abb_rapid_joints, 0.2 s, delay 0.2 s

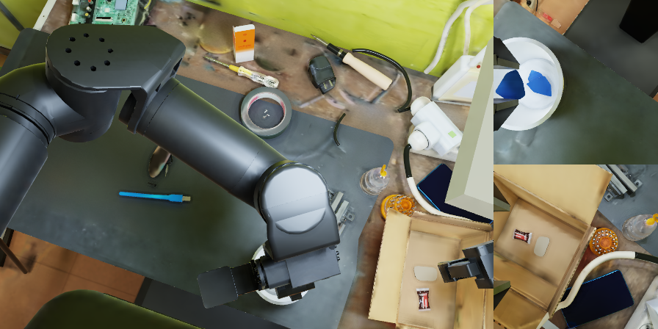R joints -78 -74 82 -115 -114 82 -31, 312 -323 179, 0 1 -100, 61 -79 0, 69. L joints -78 6 -109 -102 -34 -41 -71, 208 -69 106, 0 0 -100, 80 60 0, 31. Camera 157 -23 873, 25 10 -96, 36 -93 0
T_ROB_R: MoveAbsJ [-77.7,-73.8,82.4,-115.1,-114.0,82.4,-31.4], vmax, fine, tool0;
T_ROB_R: g_MoveTo 69.3;
T_ROB_L: MoveAbsJ [-77.6,6.4,-108.5,-101.5,-33.8,-40.8,-70.5], vmax, fine, tool0;
T_ROB_L: g_MoveTo 30.9;

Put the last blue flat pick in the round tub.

T_ROB_R: g_MoveTo 70.3;
T_ROB_L: MoveAbsJ [-72.7,6.4,-107.7,-98.1,-38.5,-42.9,-70.1], vmax, fine, tool0;
T_ROB_L: g_MoveTo 26.9;
